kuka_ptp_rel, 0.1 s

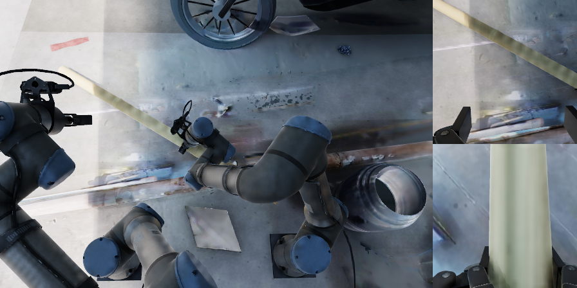R joints -37 -123 -113 -15 91 -4, 479 100 90, 18 27 -95, 83 -55 0, 52. L joints -44 -54 -110 -85 70 41, 375 394 531, 48 -1 -88, 0 -100 1, 88. Camera -6 1 1254, 39 -3 -92, -1 -100 3

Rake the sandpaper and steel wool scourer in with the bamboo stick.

R: PTP_REL {A1 -2.61, A2 0.00, A3 -0.06, A4 0.03, A5 0.53, A6 -1.49}
R: GRIP(12.5)
